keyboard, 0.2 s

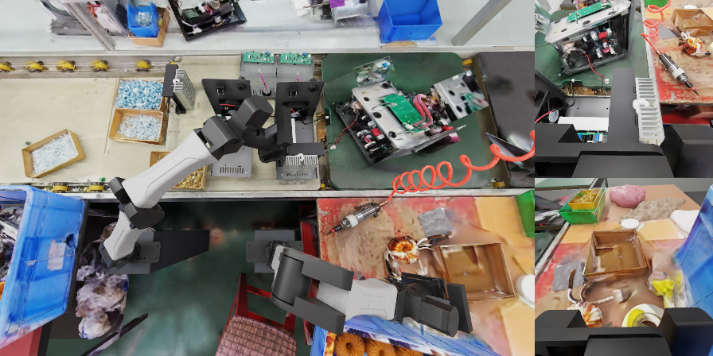R 440 691 -168, 83 55 1, 1 1 -100, 37. L 39 624 228, 77 64 3, 3 0 -100, 36. Camera 853, 0 97 23, 100 0 0

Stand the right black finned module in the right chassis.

L> f6 x36
